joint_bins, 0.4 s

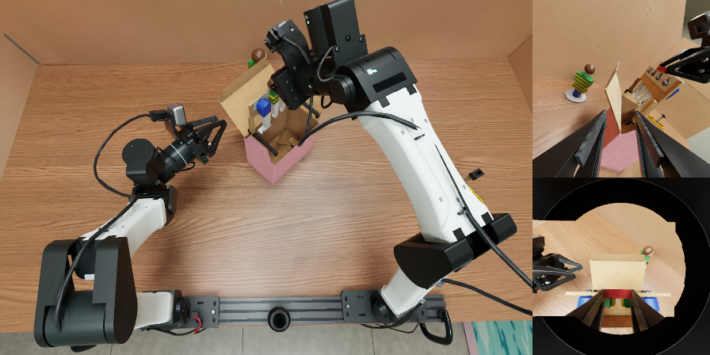R joints 26 109 120 -57 -13 -13, 436 -3 311, 53 49 -69, 68 -73 1, 36. L joints 2 92 35 56 47 -35, 400 133 215, 69 -72 0, -59 -56 58, 39. Camera 55 32 784, 35 -1 -94, -3 -100 0

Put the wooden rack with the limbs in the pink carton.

128 126 120 134 128 128 67 128 128 128 128 128 128 108
